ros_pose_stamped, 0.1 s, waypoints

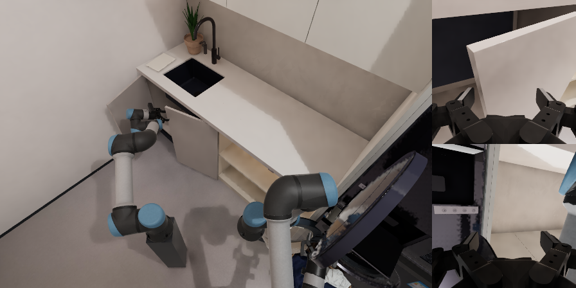R -135 -507 1050, 91 -39 11, 40 90 -15, 85. L 877 312 733, 35 -82 -45, -92 -39 -1, 85. Camera -414 -53 2114, 59 -1 -81, -1 -100 0
right_pose: {position: {x: -0.1347, y: -0.5071, z: 1.0495}, orientation: {x: 0.082, y: 0.661, z: -0.206, w: 0.717}}
right_gripper: {position: 0.0850}
left_pose: {position: {x: 0.8772, y: 0.3116, z: 0.7332}, orientation: {x: 0.708, y: -0.474, z: 0.438, w: 0.286}}
left_gripper: {position: 0.0849}

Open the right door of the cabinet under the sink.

right_pose: {position: {x: -0.1349, y: -0.5070, z: 1.0495}, orientation: {x: 0.083, y: 0.661, z: -0.205, w: 0.717}}
left_pose: {position: {x: 0.8896, y: 0.3094, z: 0.7331}, orientation: {x: 0.709, y: -0.474, z: 0.439, w: 0.283}}
